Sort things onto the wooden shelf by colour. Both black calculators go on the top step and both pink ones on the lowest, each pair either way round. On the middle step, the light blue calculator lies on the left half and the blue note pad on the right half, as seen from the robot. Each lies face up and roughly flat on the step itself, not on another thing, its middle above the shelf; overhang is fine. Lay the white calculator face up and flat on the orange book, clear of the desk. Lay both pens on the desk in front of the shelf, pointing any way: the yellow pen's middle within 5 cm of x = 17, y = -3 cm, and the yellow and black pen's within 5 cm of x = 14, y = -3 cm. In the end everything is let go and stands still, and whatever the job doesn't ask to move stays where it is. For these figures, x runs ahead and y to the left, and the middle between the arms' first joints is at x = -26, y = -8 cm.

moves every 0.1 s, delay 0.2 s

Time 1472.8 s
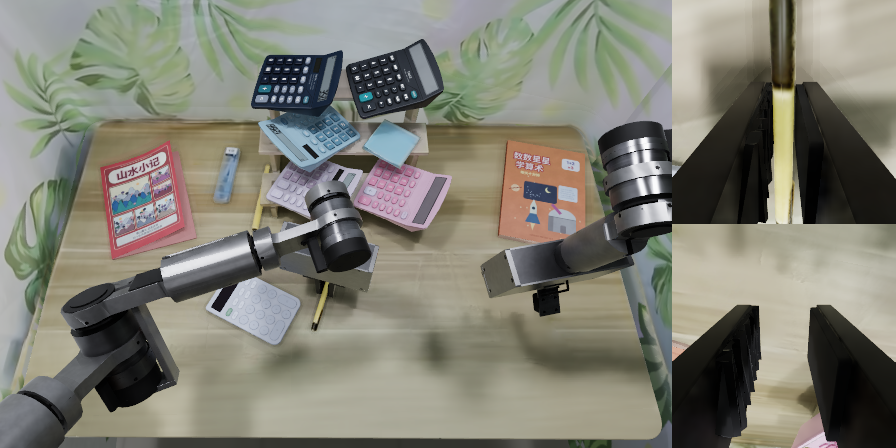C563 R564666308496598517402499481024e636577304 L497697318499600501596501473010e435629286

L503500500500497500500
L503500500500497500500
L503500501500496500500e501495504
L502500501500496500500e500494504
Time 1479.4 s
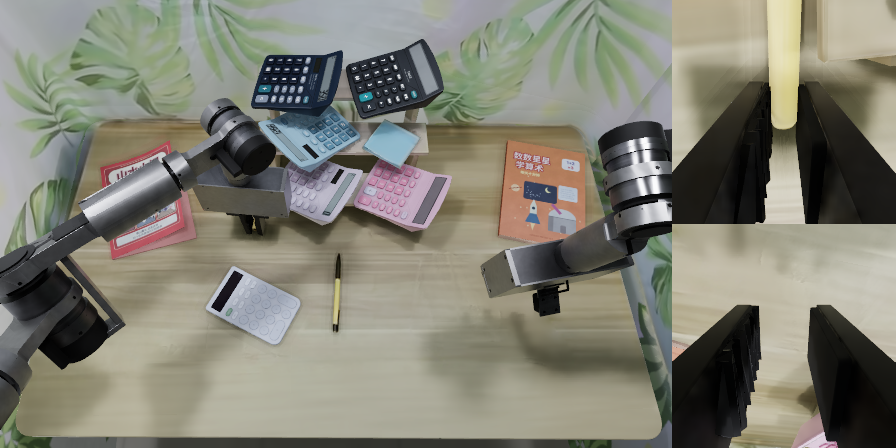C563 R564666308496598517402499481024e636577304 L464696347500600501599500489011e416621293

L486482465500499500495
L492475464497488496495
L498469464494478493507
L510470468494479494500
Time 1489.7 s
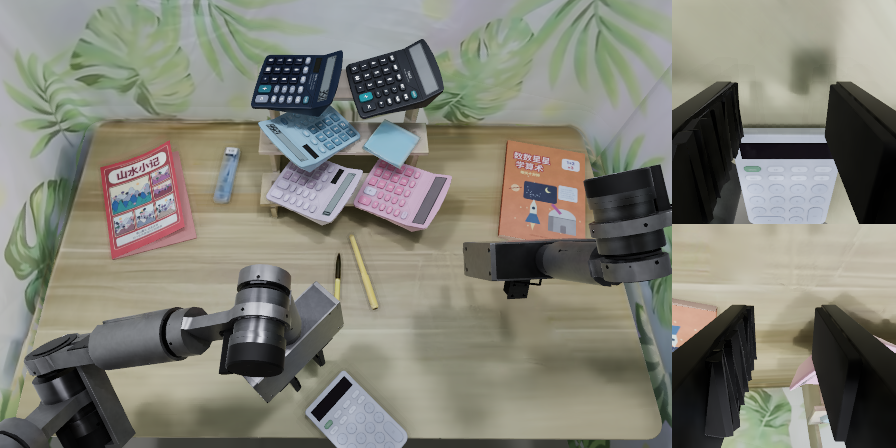C563 R556665322489587548401490494030e629579305 L487685283509599491570500571040e419642276

R480500519525504514505 L469490536e480492507
R486503502523502515506 L476493528e487495504
R491505487520499515505 L484495519
R499507465517496514500e480541490 L492497509
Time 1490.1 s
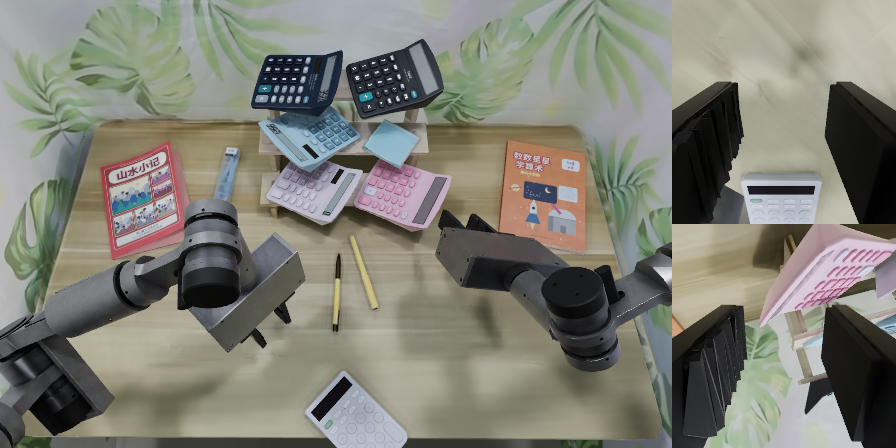C563 R548664334480556580405469498040e617590305 L474681298509599491570500571040e410638280

R505507449516494514500e477545485 L499499502
R505510438510491513500
R505511433506490512500
R498515433501488514500
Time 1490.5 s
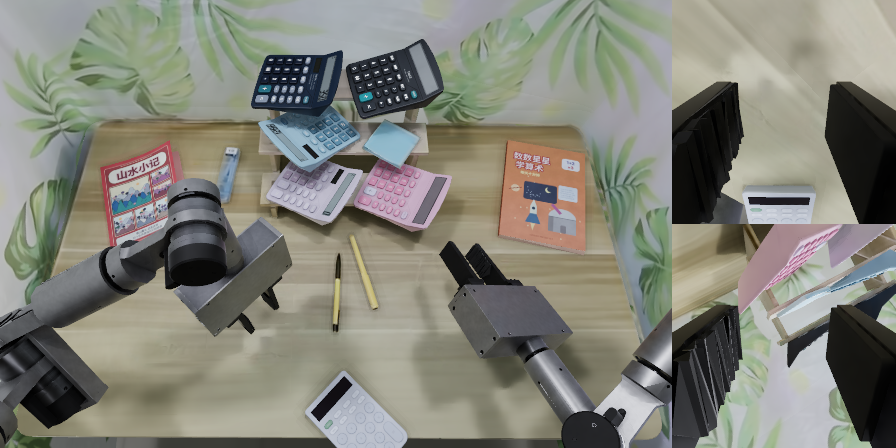C563 R548665319465526590415450482043e609609300 L471680301508599492569500572040e408637281

R492518433496487516500
R485520436492486517500
R479522438488484518500
R474523442485484518500
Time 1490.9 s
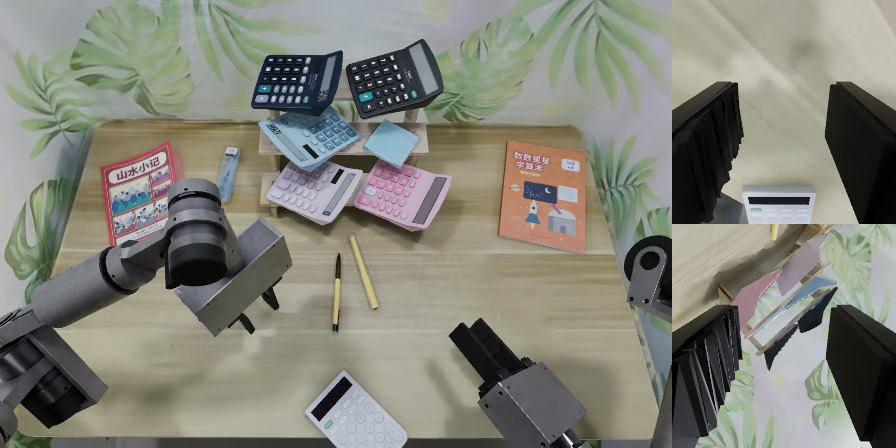C563 R547671290445516582434432469043e604627289 L471680301508599492569500572040e408637281

R470525445482483519500
R468524447481482520500
R467524449481482519500e510519482
R466523455483483518500e511519481
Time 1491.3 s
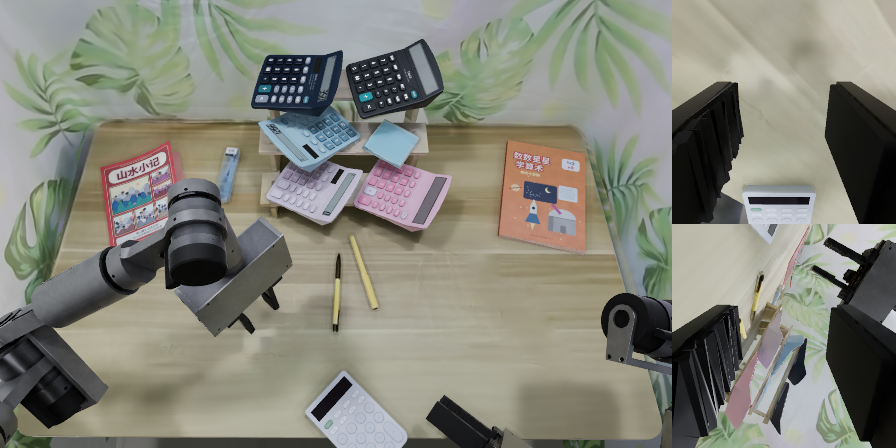C563 R534681265421513560466409476043e603638280 L471680301508599492569500572040e408637281

R468523462484485517500
R473517478489490511500
R478510490494494507500
R489505496497497504500e507505494
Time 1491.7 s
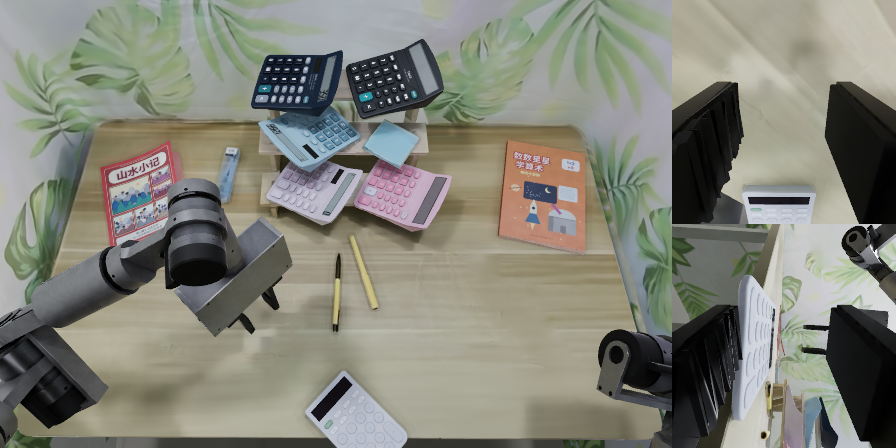C563 R520691246407503537496400497043e605645272 L471680301508599492569500572040e408637281

R498501500e511503498
R501500502
hold
hold
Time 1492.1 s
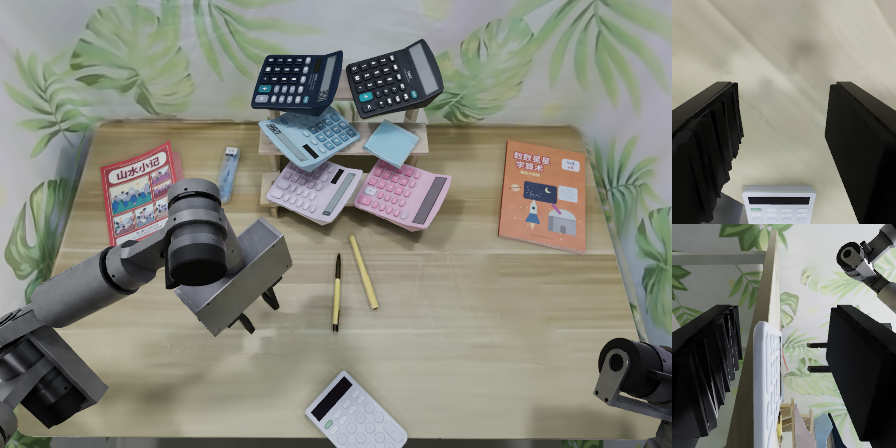C563 R515693244405499532501400500043e605647270 L471680301508599492569500572040e408637281

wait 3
R494504507
R488507514
R484504518501500499500
R482502518e503498503
R485500514e507501500
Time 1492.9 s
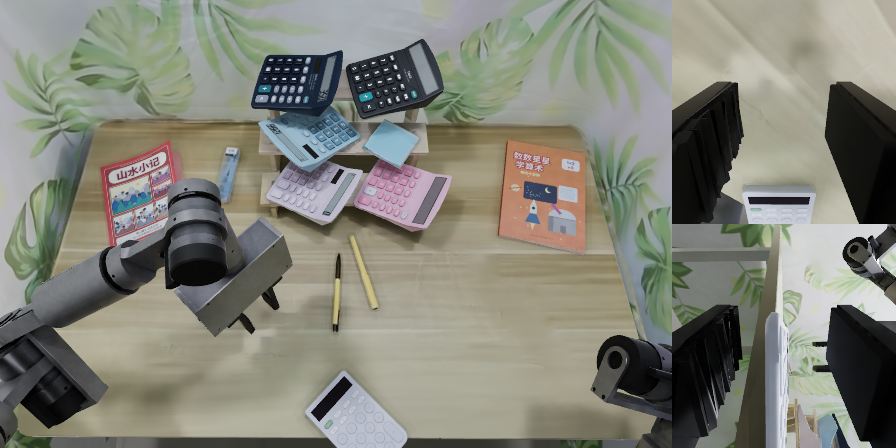C563 R512695248405500532500400500043e604646270 L471680301508599492569500572040e408637281

R491500512
R495500505500501501460
R499500501500501501460
R500500500500500500483
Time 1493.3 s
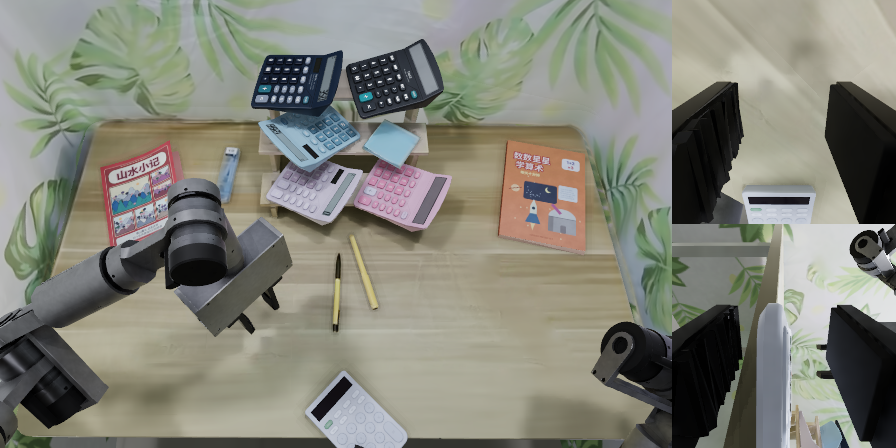C563 R506695253405500532500400499029e605645271 L471680301508599492569500572040e408637281

R500500500500500500493
R500500500500500500493
R500500500500500500493
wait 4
R500490499
R500479499
R500465500
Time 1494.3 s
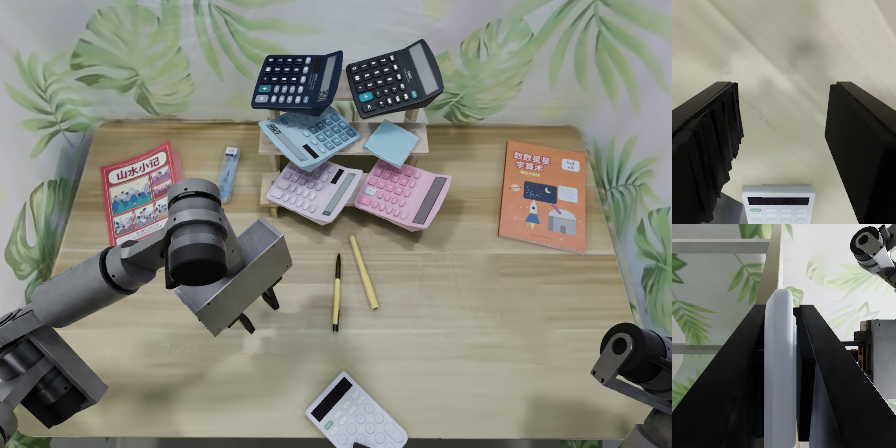C563 R506695253406500533500400500008e605645272 L471680301508599492569500572040e408637281

R500455500e513484521
R502457505500502500493e516487517
R506463511499504500493
R518477525497512501493
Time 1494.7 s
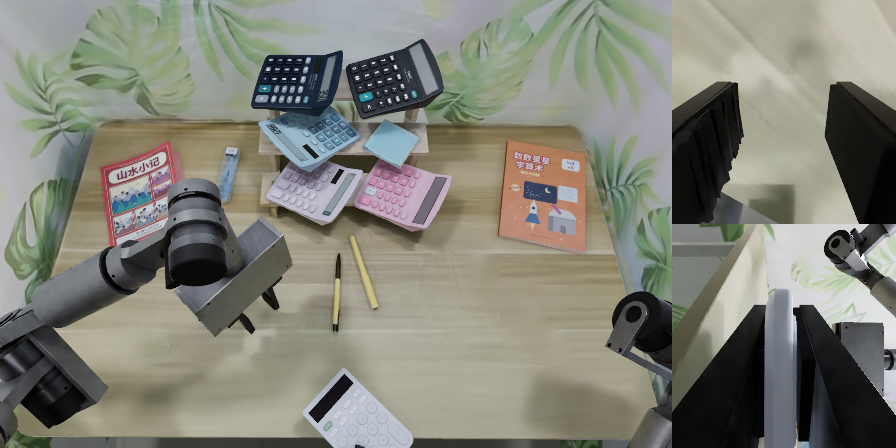C563 R506679253406500533500400500008e607640278 L471680301508599492569500572040e408637281

R529488538497519502493
R534499544496523502493
R538506548494525502493
R539507549494526501493e522512485
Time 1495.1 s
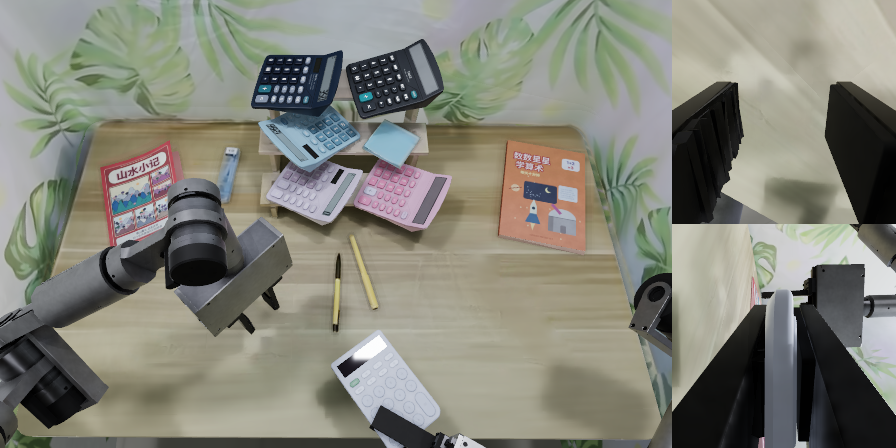C563 R515670266415500553503400503008e613640280 L471680301508599492569500572040e408637281

R538505550494526500493e519510487
R539503551493526500493
R538502551493525500493
R537501551493525500493
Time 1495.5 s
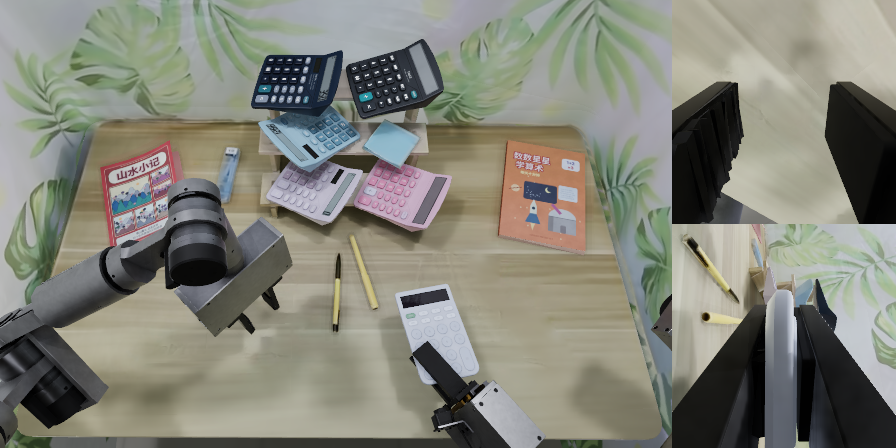C563 R532672289443505582507401511008e621644275 L471680301508599492569500572040e408637281

R538500551493525499493
R538499550492524499493
R537498550492524499493
R537497551492524499493
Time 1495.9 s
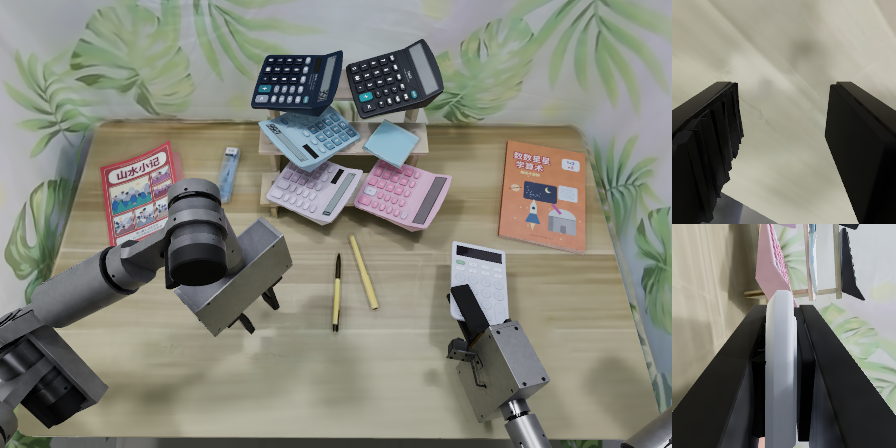C563 R549673311478517596511403519008e623643275 L471680301508599492569500572040e408637281

R537497551492523499493
R538495551492522498493
R538494551492522498493
R536491551492522499493
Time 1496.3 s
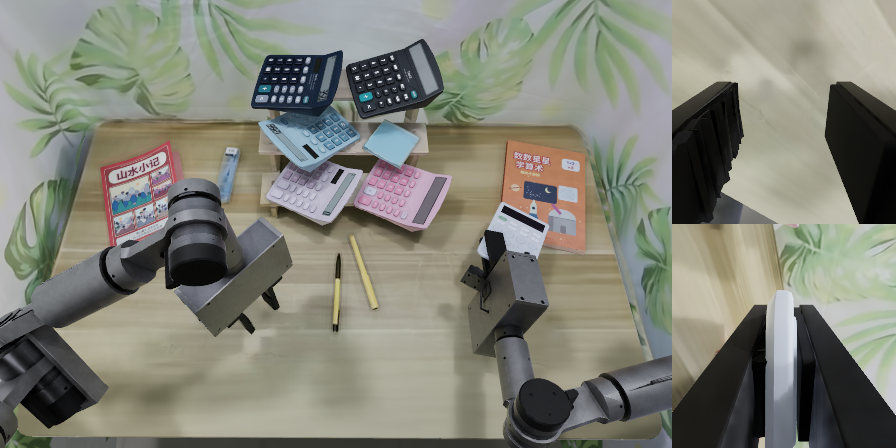C563 R565672333514529595517405527008e622639280 L471680301508599492569500572040e408637281

R535489550491521499493
R533491547491519500493
R531494543492517500493
R522501531495512499493
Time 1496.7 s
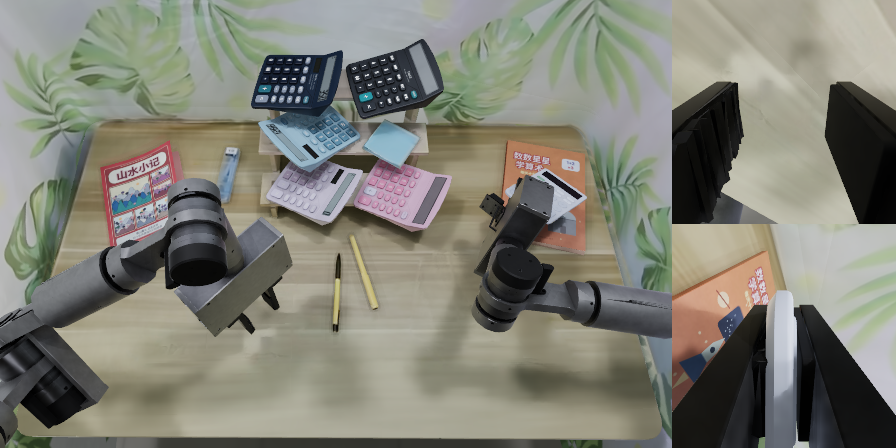C563 R581670355544541580524409533008e618633287 L471680301508599492569500572040e408637281

R514507519497507500493
R506505508498503500493
R501501502
hold
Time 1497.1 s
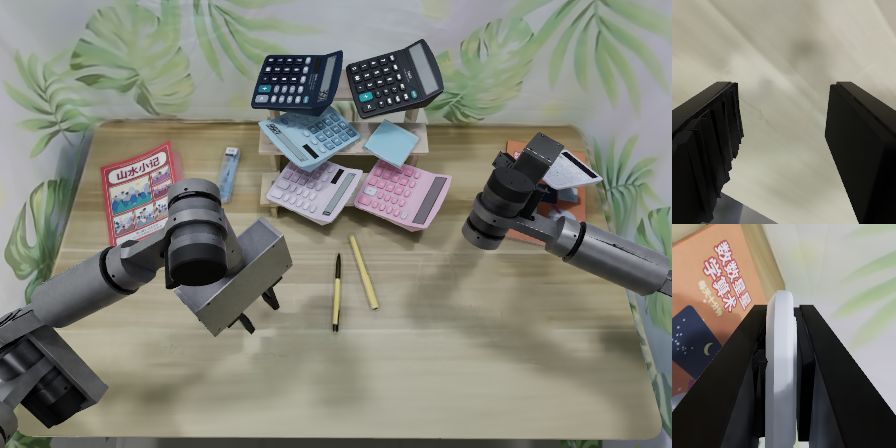C563 R590671367556546569529411535008e613628290 L471680301508599492569500572040e408637281

hold
hold
R503508502
R505517505
R505521505
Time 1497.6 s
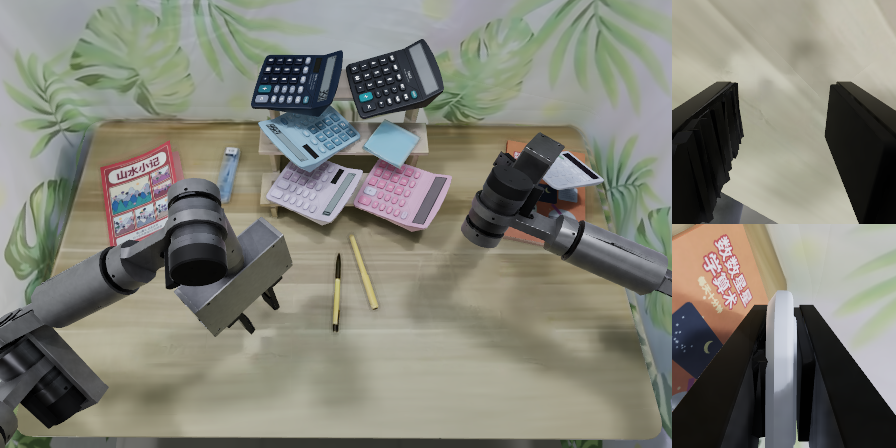C563 R590671368556546569529411536008e613628290 L471680301508599492569500572040e408637281

R505523504
R503518503
R502513502
R502507501500500500540
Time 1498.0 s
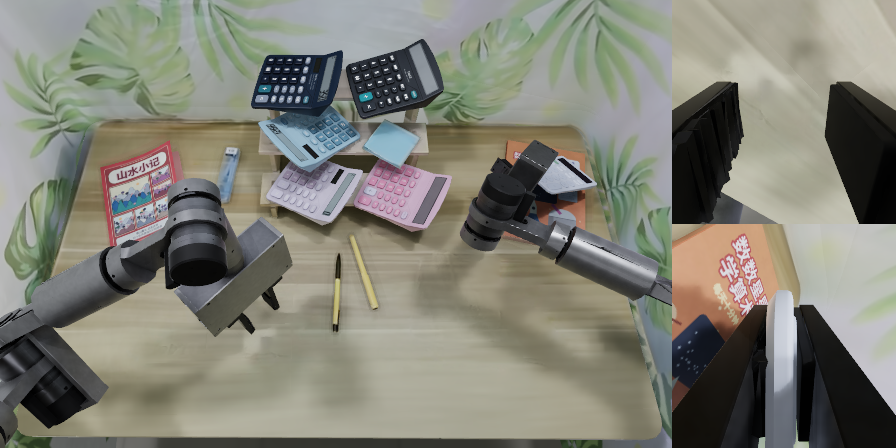C563 R592680370556546569529411536008e612630289 L471680301508599492569500572040e408637281

R501502500500500500540
R500500500500500500521
hold
hold
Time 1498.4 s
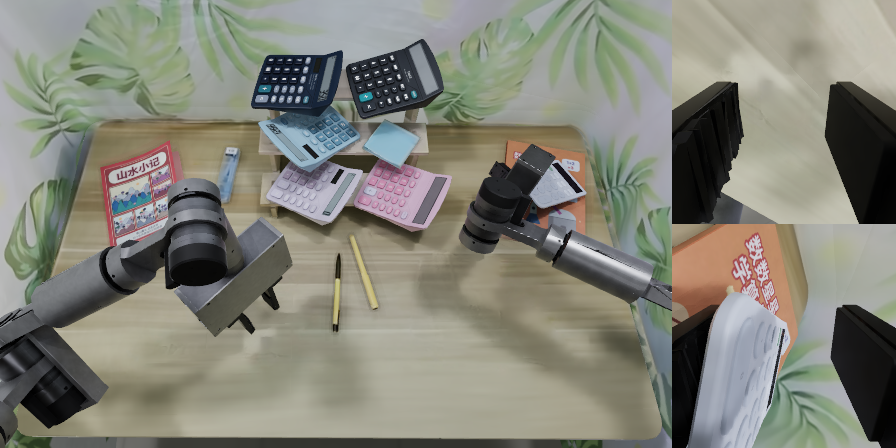C563 R592682371556546569529411536048e612631288 L471680301508599492569500572040e408637281

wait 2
R500503499496500503500
R500506499492500507500
R500507500490500509500
R500506500489500509500
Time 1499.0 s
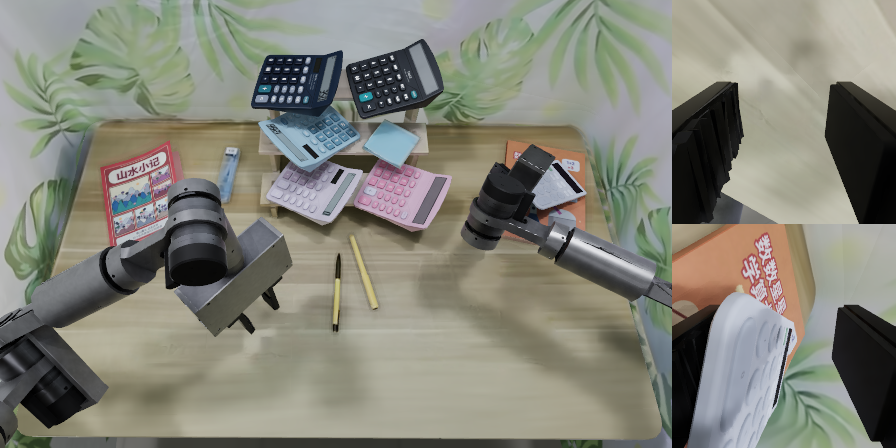C563 R592683370554551567532414540049e613631288 L471680301508599492569500572040e408637281

R498505497491500507500
R495504494493500506500
R491502490497500503500
R489500487
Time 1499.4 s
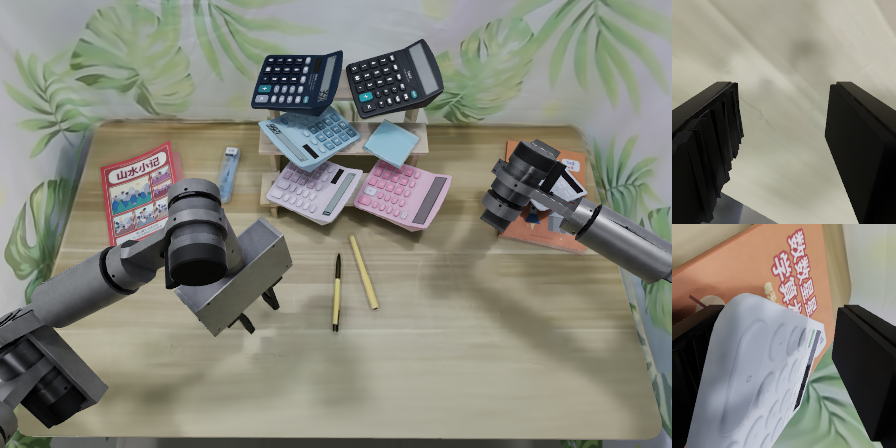C563 R591686369547566558542425552049e616629290 L471680301508599492569500572040e408637281

R488500486
R488500487
R493500493
R498500498
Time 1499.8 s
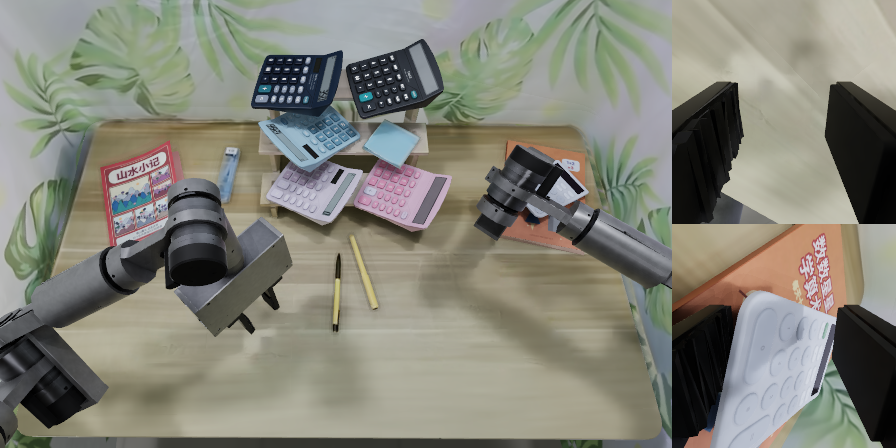C563 R587686364546568557543427553049e615630290 L471680301508599492569500572040e408637281

hold
hold
hold
R497491496
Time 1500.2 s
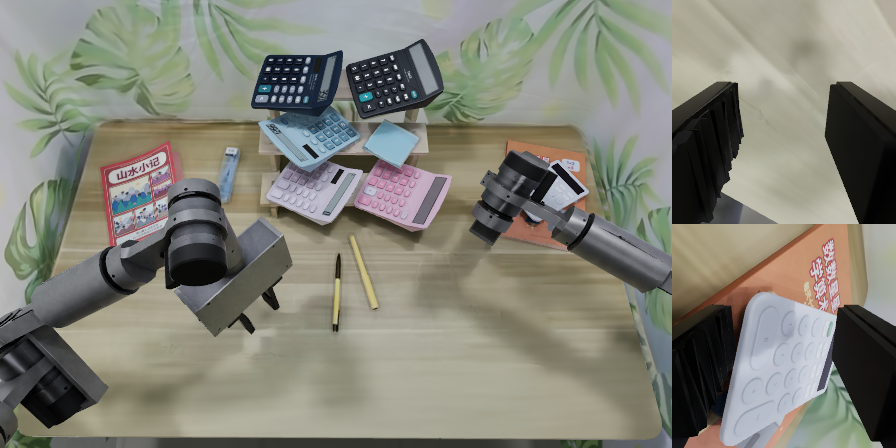C563 R585686363546568557543427553049e614630289 L471680301508599492569500572040e408637281

R493481492
R490476488
R488473486
R483481473
R479489460
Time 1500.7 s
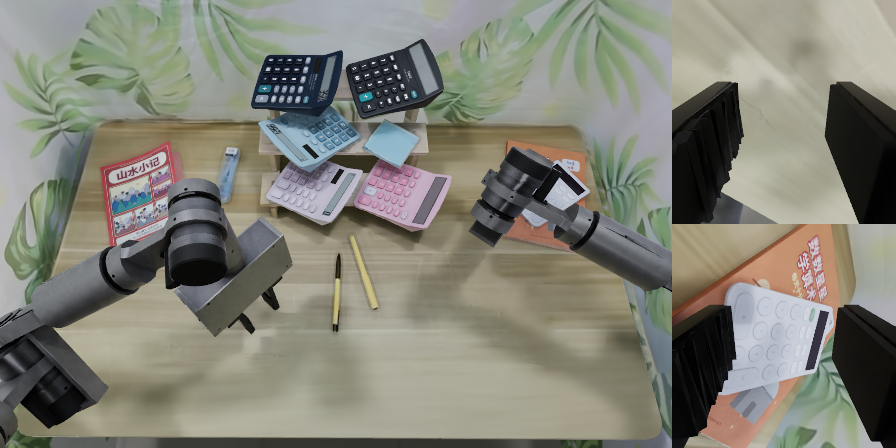C563 R583678358546568557543427553049e613629290 L471680301508599492569500572040e408637281

R475493451
R473493446
R474494449
R476494454
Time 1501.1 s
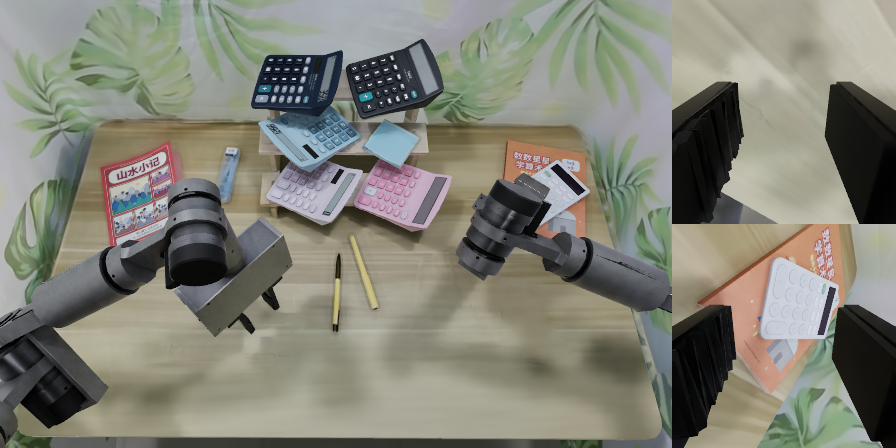C563 R574672340547568557543427552049e608630288 L471680301508599492569500572040e408637281

R482496466e482500495
R487498477e487498498
R494498490
R498499498
